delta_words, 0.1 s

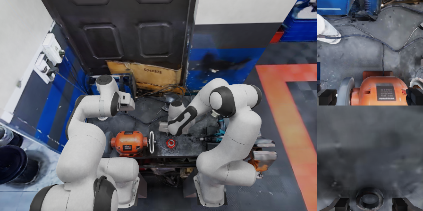R 74 1163 434, -5 94 -34, 99 1 -12, 47. L -248 862 463, -2 100 -1, 100 2 1, 78. Camera 1181, -2 87 50, 100 2 0

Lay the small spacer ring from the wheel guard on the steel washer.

R left 1 down 1 near 1 tipaway 1 close 1
